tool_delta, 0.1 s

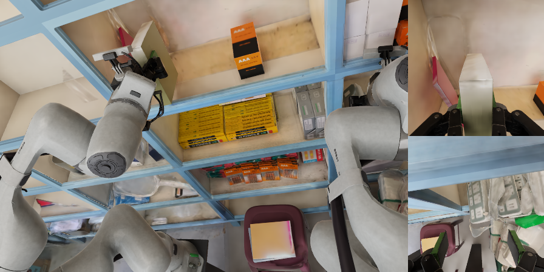R 215 722 484, 4 88 48, 99 3 -13, 87. L -315 454 578, 3 17 98, 100 1 -3, 34. Camera 1006, -28 79 54, 94 33 0

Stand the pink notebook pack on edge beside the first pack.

R500500500500500500501 L497495546500504499466
